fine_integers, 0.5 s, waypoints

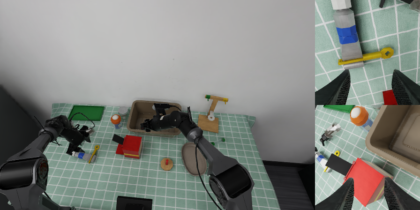R 374 23 205, 28 61 -74, 45 -76 -46, 37. L 307 330 95, 7 -15 -99, 96 -24 11, 48. Camera -58 -51 872, 65 4 -76, 7 -100 1
37378,2251,20530,-24355,-4826,-5554,3653,30704,32977,9459,23549,18228,-520,4829

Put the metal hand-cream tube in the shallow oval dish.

43226,112,24039,-21067,7789,-1369,4013,29243,38550,6641,23127,19754,-1524,4927
